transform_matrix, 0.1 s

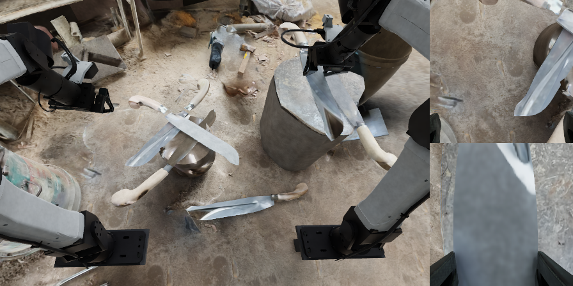R 448 -284 413, 32 3 -95, -2 -100 -3, 59. L 358 368 359, 33 -11 -94, -15 -99 6, 97. Camera -23 45 820, 49 -4 -87, -3 -100 3
right matrix: 0.947 -0.019 0.322 0.448 -0.029 -0.999 0.027 -0.284 0.321 -0.035 -0.946 0.413; gripper: 0.059
left matrix: 0.931 -0.153 0.332 0.358 -0.123 -0.986 -0.108 0.368 0.344 0.059 -0.937 0.359; gripper: 0.097

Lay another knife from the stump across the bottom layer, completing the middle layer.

right matrix: 0.948 0.045 0.315 0.438 0.035 -0.999 0.037 -0.247 0.317 -0.024 -0.948 0.401; gripper: 0.018
left matrix: 0.930 -0.153 0.333 0.358 -0.124 -0.986 -0.108 0.368 0.345 0.059 -0.937 0.359; gripper: 0.098
